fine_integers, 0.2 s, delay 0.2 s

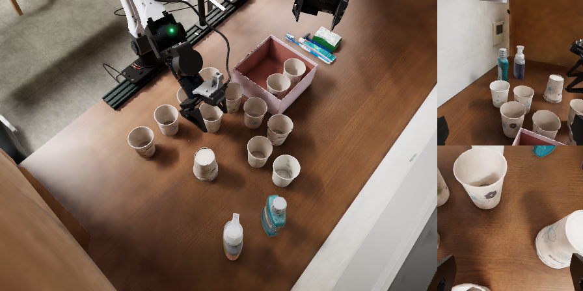R 355 -322 136, 71 -6 -70, 1 -99 10, 81. L 412 25 262, 40 -92 -2, -92 -40 3, 91. Camera 665 -661 871, -30 35 -89, 76 65 0
35542,-32224,13569,28150,783,11731,8091,41158,2478,26240,15342,-9716,14723,9147

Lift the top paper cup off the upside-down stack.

34808,-36257,14145,27470,-1530,13130,8020,41167,-3046,25533,14599,-10341,14162,9180
